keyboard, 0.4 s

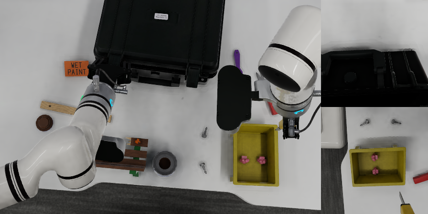R 237 731 151, 28 96 -3, 4 2 100, 16. L -98 829 298, 10 68 73, -99 0 14, 32. Camera 975, 0 97 23, 100 0 0

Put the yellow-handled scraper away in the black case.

R> x16 L> d1 r23 w6 k6 j1 x32
